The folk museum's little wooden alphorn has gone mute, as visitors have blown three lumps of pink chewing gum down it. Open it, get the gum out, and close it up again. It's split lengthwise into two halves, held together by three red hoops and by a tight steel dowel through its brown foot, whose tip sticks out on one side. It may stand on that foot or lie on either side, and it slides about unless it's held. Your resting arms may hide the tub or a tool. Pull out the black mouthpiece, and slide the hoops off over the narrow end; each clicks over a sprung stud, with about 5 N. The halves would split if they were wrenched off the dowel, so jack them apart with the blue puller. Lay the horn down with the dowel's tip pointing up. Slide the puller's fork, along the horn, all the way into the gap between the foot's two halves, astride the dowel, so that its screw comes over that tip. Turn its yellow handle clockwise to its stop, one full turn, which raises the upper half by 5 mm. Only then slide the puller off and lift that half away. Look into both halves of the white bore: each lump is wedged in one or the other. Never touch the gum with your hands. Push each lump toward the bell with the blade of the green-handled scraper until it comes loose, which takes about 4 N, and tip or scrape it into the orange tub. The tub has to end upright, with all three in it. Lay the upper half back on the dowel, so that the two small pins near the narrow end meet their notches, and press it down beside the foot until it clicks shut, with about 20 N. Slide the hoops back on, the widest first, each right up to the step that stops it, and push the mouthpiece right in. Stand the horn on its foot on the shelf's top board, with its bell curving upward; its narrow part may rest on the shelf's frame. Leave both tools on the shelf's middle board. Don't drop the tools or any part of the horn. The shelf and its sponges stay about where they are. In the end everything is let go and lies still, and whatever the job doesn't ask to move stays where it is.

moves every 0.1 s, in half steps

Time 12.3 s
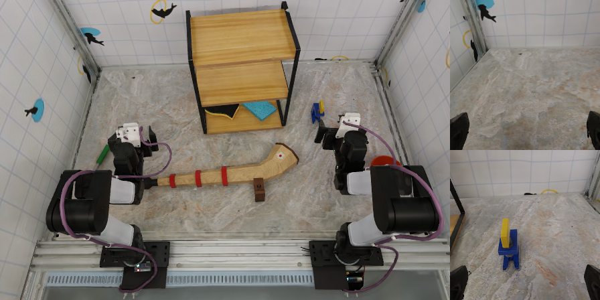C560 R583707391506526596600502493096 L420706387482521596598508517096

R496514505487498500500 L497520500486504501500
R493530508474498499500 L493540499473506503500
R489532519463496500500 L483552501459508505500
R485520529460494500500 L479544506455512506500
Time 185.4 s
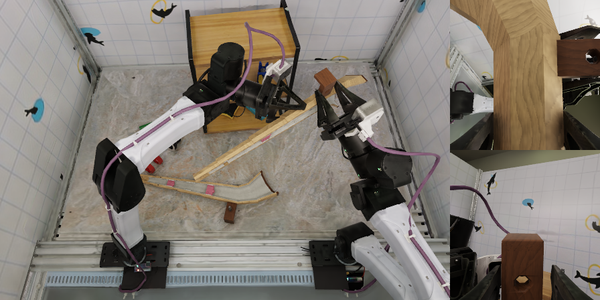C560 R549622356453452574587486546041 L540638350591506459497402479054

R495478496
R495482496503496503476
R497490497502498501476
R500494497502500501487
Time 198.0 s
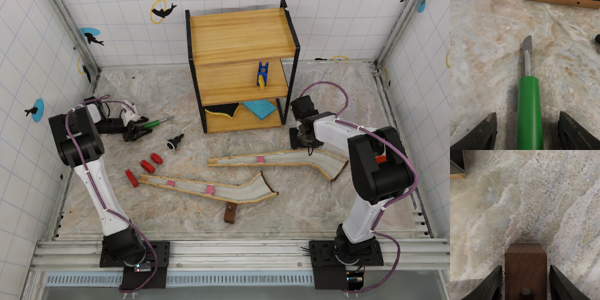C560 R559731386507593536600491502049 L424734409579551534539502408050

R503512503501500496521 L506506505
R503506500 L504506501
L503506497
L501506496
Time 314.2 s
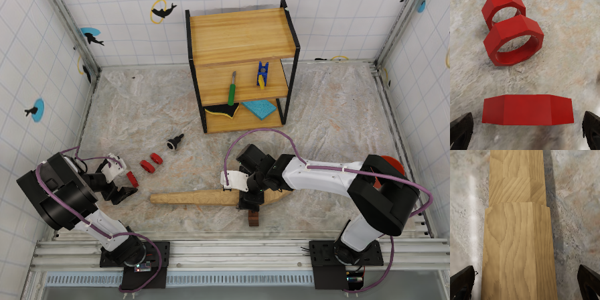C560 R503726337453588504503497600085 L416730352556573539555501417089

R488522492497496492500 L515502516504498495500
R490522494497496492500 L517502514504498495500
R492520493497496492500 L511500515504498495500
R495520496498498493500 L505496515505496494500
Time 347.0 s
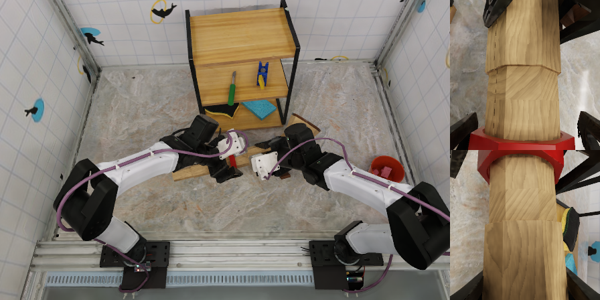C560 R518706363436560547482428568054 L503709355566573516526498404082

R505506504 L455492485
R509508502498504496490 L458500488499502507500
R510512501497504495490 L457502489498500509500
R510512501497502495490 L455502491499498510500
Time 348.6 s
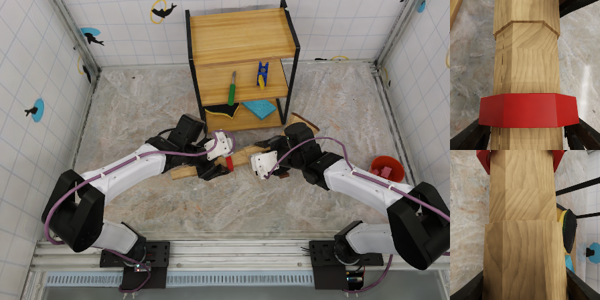C560 R518705363435559547483428568054 L495707354565574517527499404061

R507512501
R507512501
R507510501
R507510501
R507510501
R506510500 L503496500
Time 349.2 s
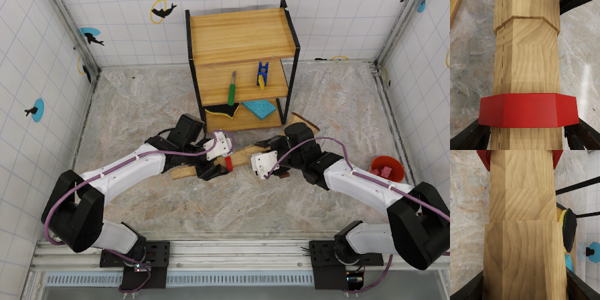C560 R518706363435560547483428567054 L494707354564575517527499404061

R506510500 L504496501
R506510500 L504496501
R506510500 L504496501
R506510500 L504496501
R504510498 L504496501
R504508498 L503496500
R504508498
R504508498
R504508498
R504508498
R504508498
R504508498
R504508498
R504506498
R503506500
R501506498
R500504497
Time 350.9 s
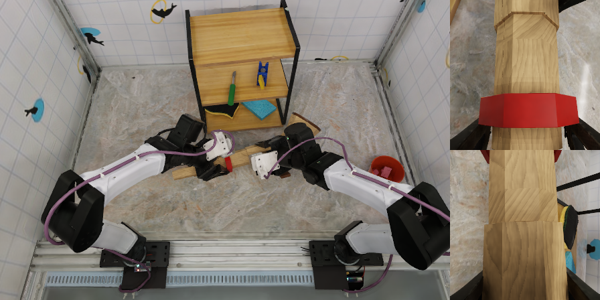C560 R519706364437561548483428568054 L494708354564575517527499404061

R498502496
R498502496
R497502497
R497502497
R498502496
R498502496
R497502497
R497502497
R498502496 L502498501501500498523
R497502497 L502498501501500498523
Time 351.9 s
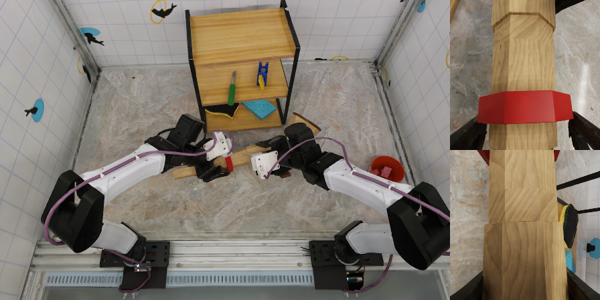C560 R519707364438561549483428568054 L495707353565574516526498403075

R497502497 L500500503500498500515
R491498492496494505490 L497504510
R489496491498494506490 L497506510
R488496492498494506490 L497506510
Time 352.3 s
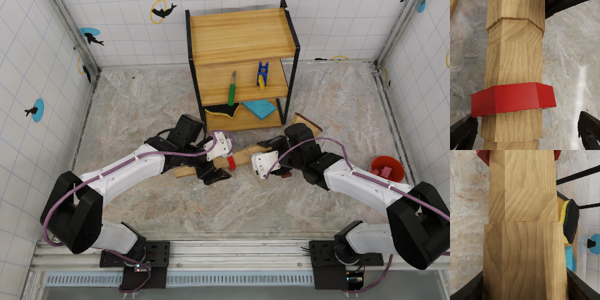C560 R520707365439562550483428568054 L495706352566574515525497403082

R490496494499494504490 L497506510
R490496494499494504490 L497506510
R490494494499494504490 L489506507503498503500
R491494495499496504490 L482506503
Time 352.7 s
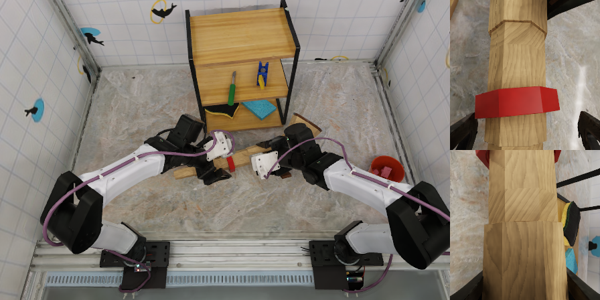C560 R519707364438562549483429568054 L495706352566574515526497403082

R494494498 L477506499502500504500
R496496499 L477506496
R497496500 L474506496
R499496502 L471506497
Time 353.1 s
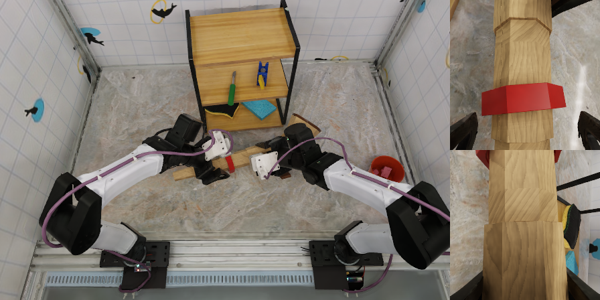C560 R519707364437562548482429568054 L494706353565574515526497404082

R499496502 L470506495503500503500
R499496502 L472508492
R499496502 L478510489
R499496502 L484512491
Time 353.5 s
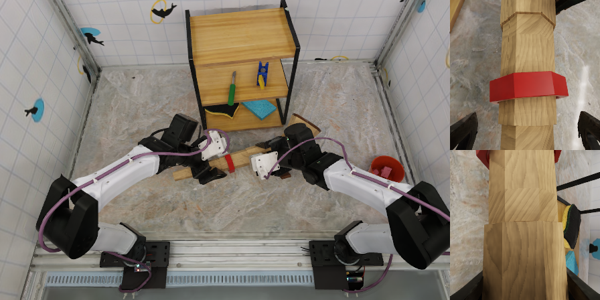C560 R519707364437562548483429568054 L491705353565574517528498404082

R499496502 L485512493500504503468
L487512491500504503468
R499496502 L487512491500504503484
R499496502 L491510492
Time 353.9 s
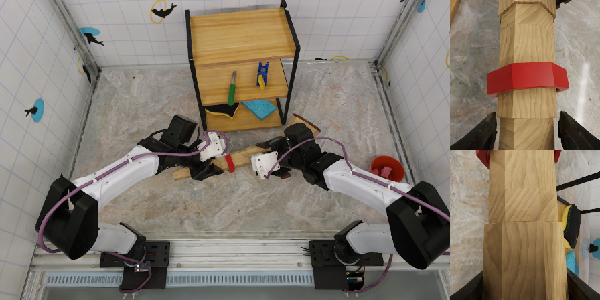C560 R519707364437562548483429569054 L490707352564575517527498404051

L494504495
R499496502
R500496503
R500496503
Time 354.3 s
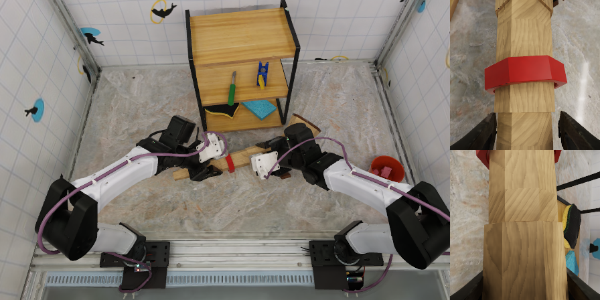C560 R519707364437562548483429569054 L490707352564575516526499403051

R500496503
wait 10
L509500505500498500500
L516500509501496498500
L528500511
L535500517
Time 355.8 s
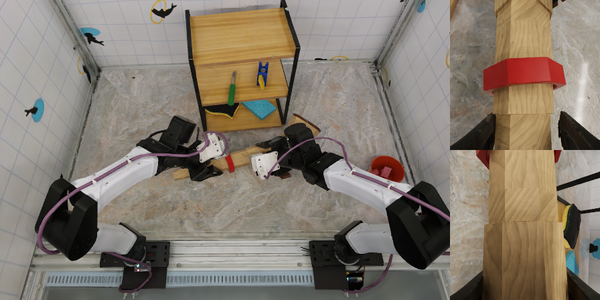C560 R519707364437561548483429569054 L490707352565575516527498404051

L540500518
L544500519501500498500
R497496500502498501490 L546492521503500497500
R493494499 L547486522505500494500
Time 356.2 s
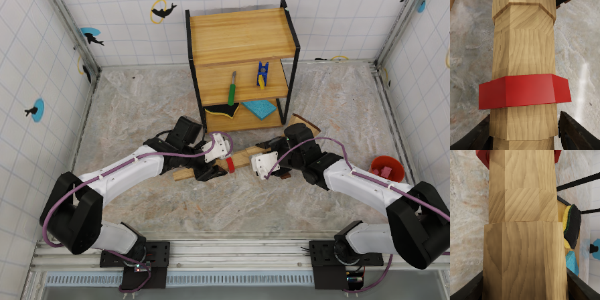C560 R519707363437562547482429569054 L493709352564575516527497404051

R490490497502496504490 L553480524508500491500
R485488495502494507490 L559476530510502488500
R484486494502492507490 L566474530512502486500
R481486492501490508490 L568474532512502486500
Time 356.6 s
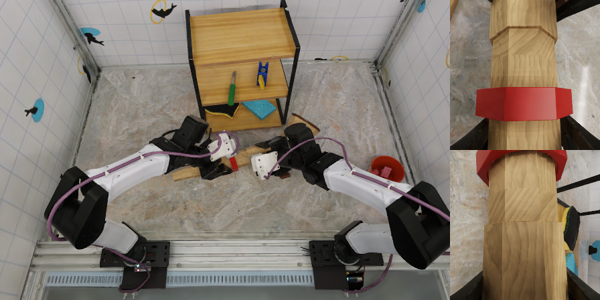C560 R518707363436561547482429568054 L498708354565574516526498403051

R479486490501490508490 L568472532512502486500
R477484490501490508490 L568472532512502486500
R477482490502488510490 L566474530512502486500
R472480489501488511490 L568472532513502485500
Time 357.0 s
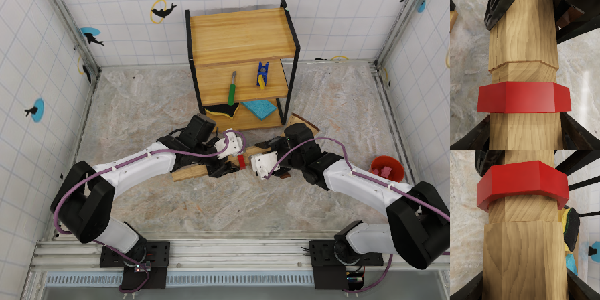C560 R518707363436561547482429568054 L503708355567572517525499403051

R471480488501486511490 L566474530512502486500
R469478487502486513490 L566474528512504486500
R468476485501484514490 L562472526513504485500
R466476484501484514490 L554470523513504485500
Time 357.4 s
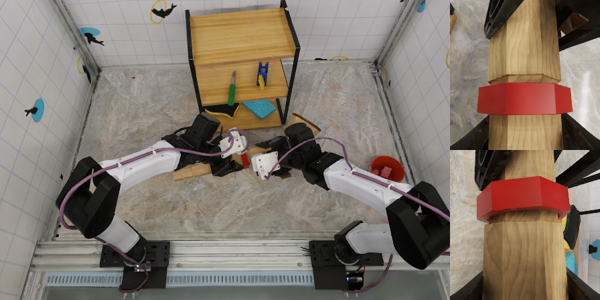C560 R519707364437561547482429568054 L506708356567572516525499403051

R463476484501484514490 L551470523513504485500
R465476486501484514490 L550470522512502486500
R472480489501488511490 L538478517508502491500
R478486492501492508490 L532484515507500495500
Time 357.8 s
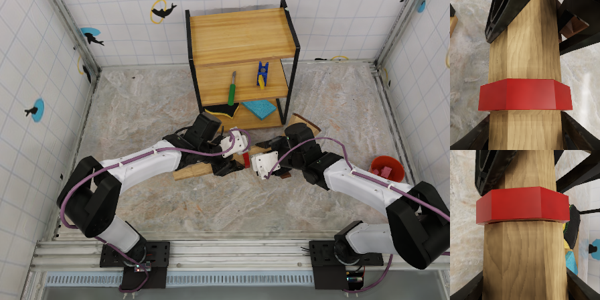C560 R519707364437561548482429568054 L506708357568572517525499403051

R479486490501492508490 L528484511505502497500
R482488493500492506490 L522486508504500498500
R488490495500496506490 L516490506503500500500
R493494499500498503490 L512492505502500501500
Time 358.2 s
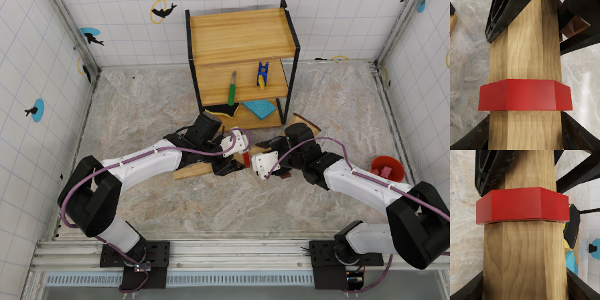C560 R519707364437561548483429568054 L506708357567573517526498403051

R496496499 L509494502500500503500
R499498502500500500490 L506496502499498504500
R505500504500502500490 L503496503
R505500504 L503496503
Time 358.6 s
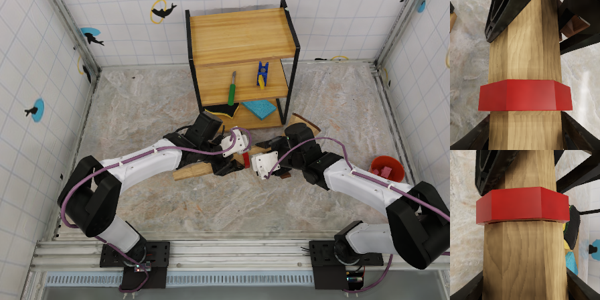C560 R519707364437561547482429568054 L506708356566573516526498403051

R505500504 L503498503
R505500504 L505498504
R505500504 L505498504
R505500504 L505498504
R505500504 L505498504
R503500503 L505498504
L503498503
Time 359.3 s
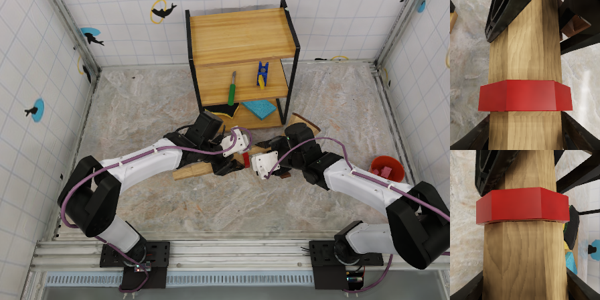C560 R519707364436561547483429568054 L506708357565574517526498404051

L503498503
L503500503
L503500503
L503500503
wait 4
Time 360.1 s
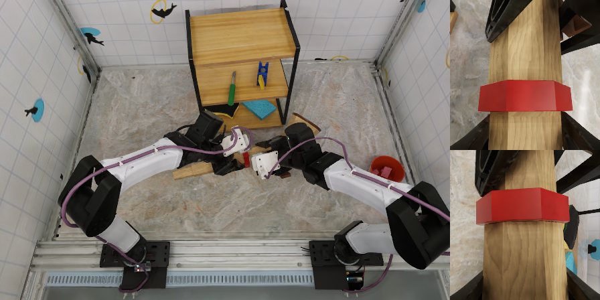C560 R519707364436561548483429568054 L506708357565574517527498404051

L497496497500500500531
L491492495499500502531
L472478489497502503516
L453464484496500505500
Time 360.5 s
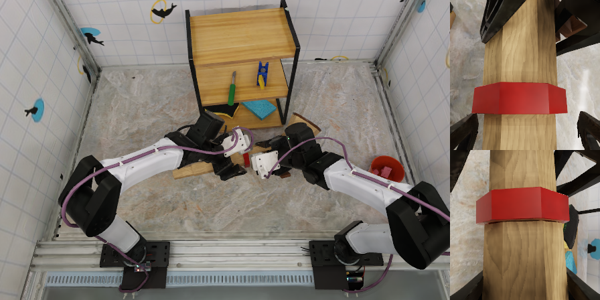C560 R519707364436561548483429568054 L506708356564575515526497404081

L428444483496496502500
L408420487498494499500
L401420499502488494500
L401434502502488494500
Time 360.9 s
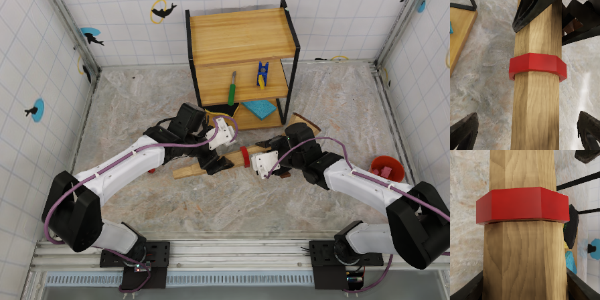C560 R519706364436561548483429568054 L495697358565573521533498406081

L409454498501488496500
L408474500500488497500
L407484501500486497500
L405492503501486498500
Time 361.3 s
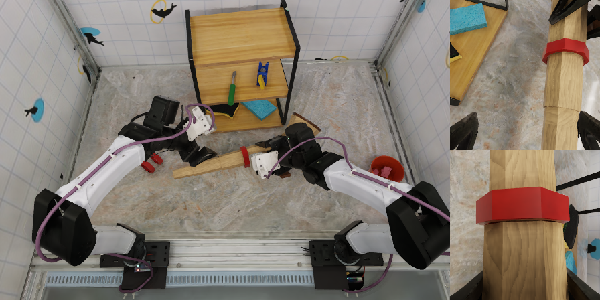C560 R519706364436561548483429568054 L482691363564570530544499410081

L405508497500486500500
L404522492499488502500
L405530487496488502500
L407532486497488503500
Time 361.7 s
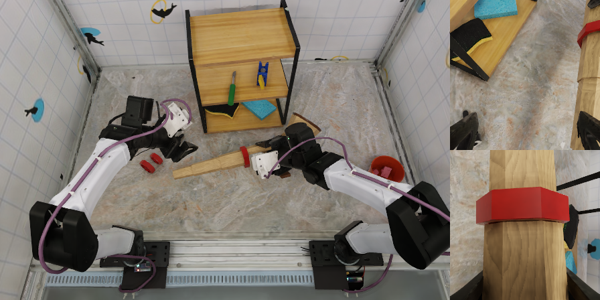C560 R519706364436561548483429568054 L467692368560570539554500416081

L409534483499488502500
L412536480499486502500
L416542475500486500500
L418544472502488501500
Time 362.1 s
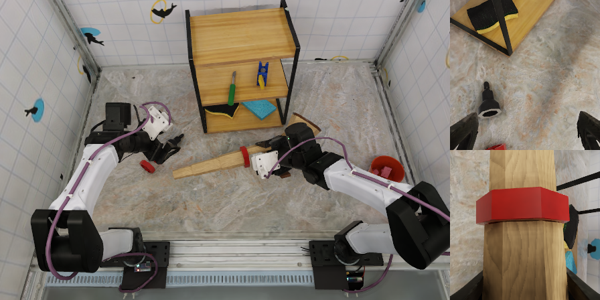C560 R519706364436561548483429568054 L452697368554571545564500423081

L423544473504488501500
L426544473506488502500
L431548470509488502500
L434550467509488502500
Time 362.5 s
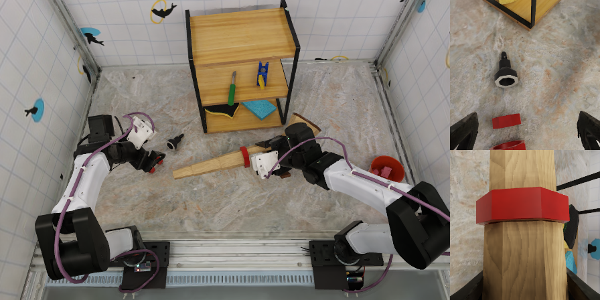C560 R519707364437561548483429568054 L439705366548572551573500431081

L438552462509486502500
L445548463507488504500
L455544464506490502500
L465536467506492502500
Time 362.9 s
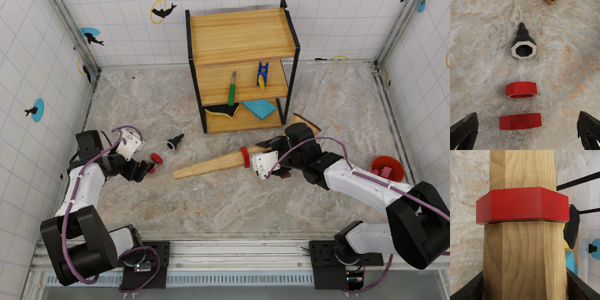C560 R519707364437561548483429568054 L429713363541572555579501439081

L481524473507498501500
L488522474506498500500
L491520474504498498500
L489522470501498498500
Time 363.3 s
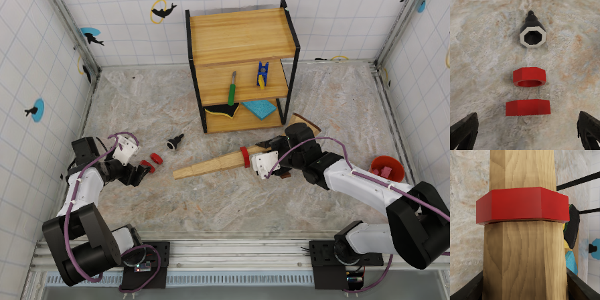C560 R519707364437561548483429568054 L426716361539572557581502442081

L492520469500498497500
L495518472500498497500
L498520472
L499522470500498497500
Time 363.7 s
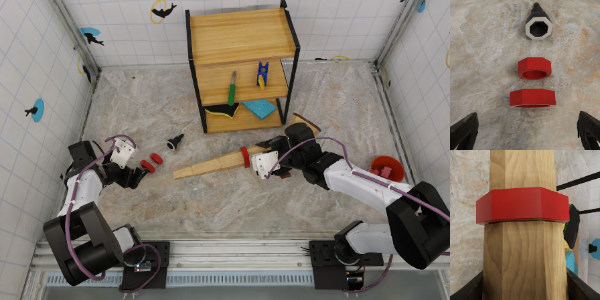C560 R519707364437561548483429568054 L424718360537572558583502445081

L498522469
L501520472498500496500
L504512477
L508510478
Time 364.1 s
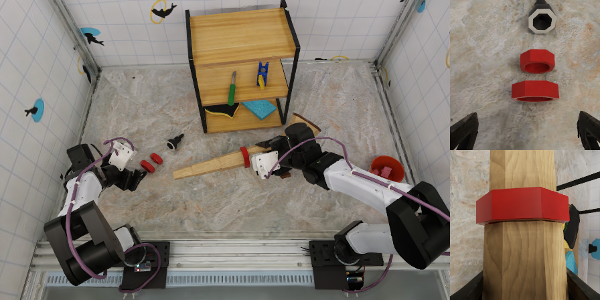C560 R519707364437561548483429568054 L422719359536572559584502446081

L510510479
L510510479
L510510479
L508508481
L506504487
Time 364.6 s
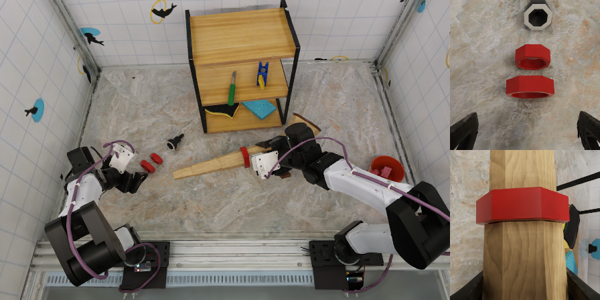C560 R519707364437561548483429568054 L423720357537572558584501445081

L505500491
L505502491
L504504493
L502504494
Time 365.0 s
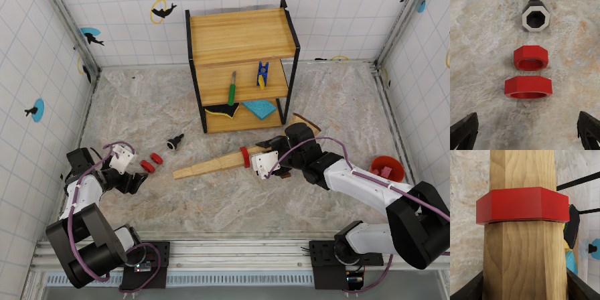C560 R519707364437561548483429568054 L423720357538571559583501445081

L501502496
hold
hold
hold
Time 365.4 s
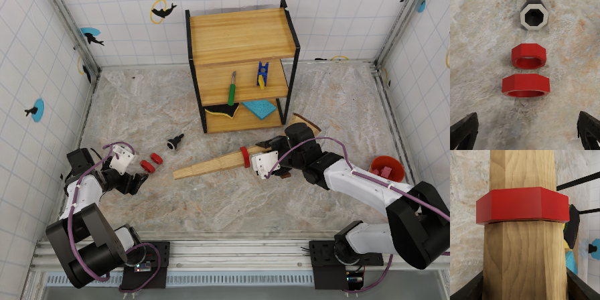C560 R519707364437561548483429568054 L424720356538572558583500445081

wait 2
L500506516504498501500
L499514528507496504500
L506526542509496502500
L507534556509494502500
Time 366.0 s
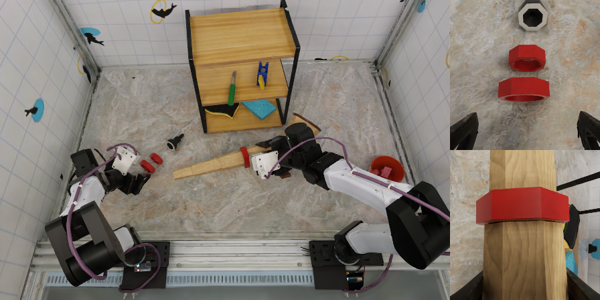C560 R519707364437561548483429568054 L426723358539571559583500444081

L511540554506494502500
L512540550503494503500
L506532542503494503500
L500528534502494504500
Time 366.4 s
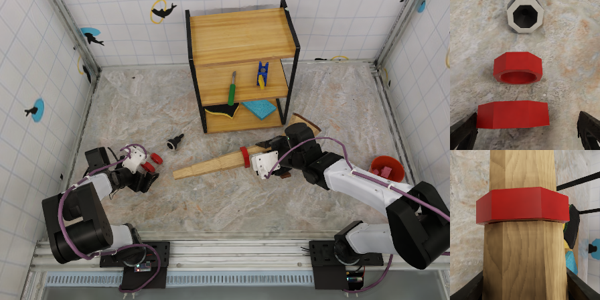C560 R519707364437561548483429568054 L430730362543570557582497442081

L493518526503492505482
L492510522503492505482
L490506518502492507491
L490506515500494506500
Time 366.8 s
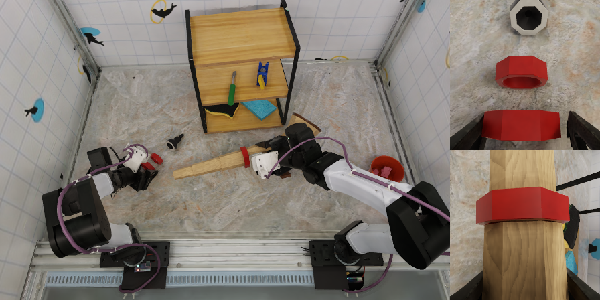C560 R519707364437561548483429568054 L430730363542569558582498443064

L491508513500494506500
L490508512500494506500
L491506511499494504482
L495504506499496504482
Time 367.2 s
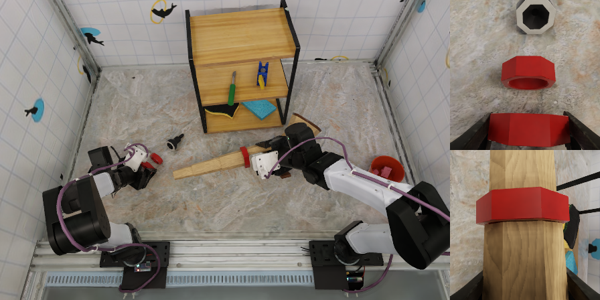C560 R519707364437561548483429568054 L429731364540570559583500445054

L497502503499498502490
L499502502499500502494
L497502500500500500494
L497502500500500500494
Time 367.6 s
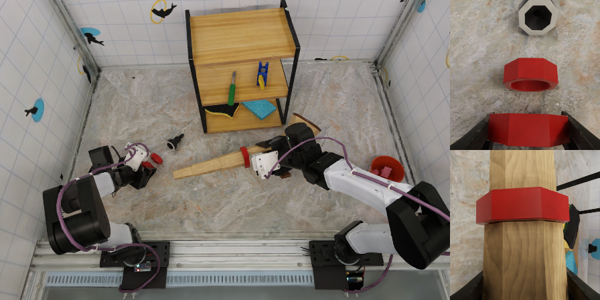C560 R519707364437561548483429568054 L429731365539570560583500445052

L501492493496500499504
L505484485491500498500
L511468472490508497500
L517452465491516498500
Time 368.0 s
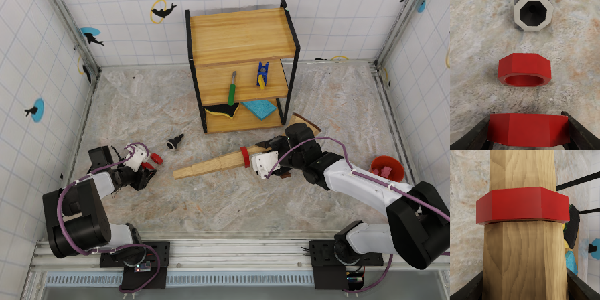C560 R519707364437561548483429568054 L430730363540572557583498445052

L526442457497530500500
L537440450502542501500
L548444444501550498500
L555444442501554496500
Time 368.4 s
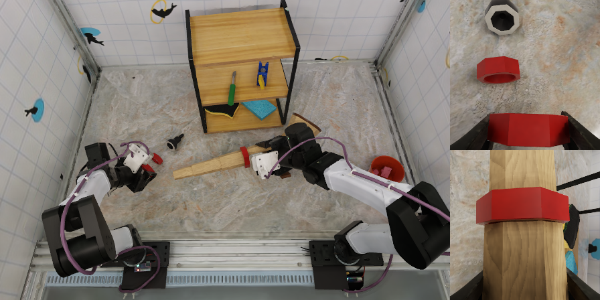C560 R519707364437561548483429568054 L433724357545575548574499432052

L559442443504556493500
L564440441505556491500
L566438441505556491500
L568436439505556488500
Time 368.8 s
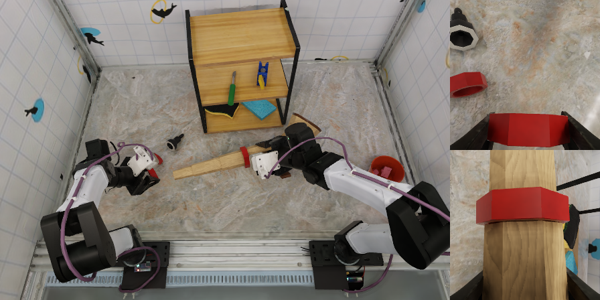C560 R519707364437561548483429568054 L439719351554576536556500417052

L565432445505554488500
L566432448506552487500
L563436457506546487500
L560440464506540487500
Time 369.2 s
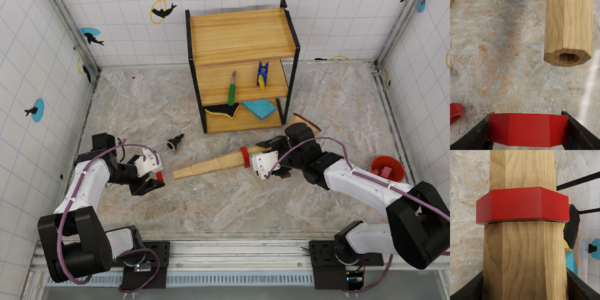C560 R519707364437561548483429568054 L445714346560576525537501407052

L545450472505526485500
L531458479503516487500
L520464483503510487500
L519466487503508487500
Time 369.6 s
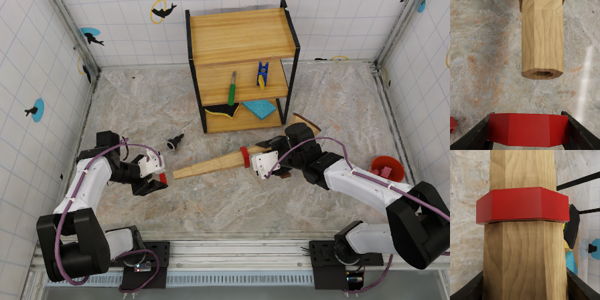C560 R519707364437561548483429568054 L449712344563576519529500404052

L519466490503508487500
L519466490503506487500
L516470490505506488500
L513480490502504491500
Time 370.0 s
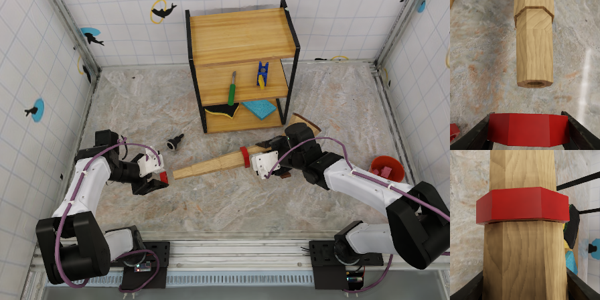C560 R519707364437561548483429568054 L450708343566573519527501404052

L508490494500502494500
L503496497
hold
hold
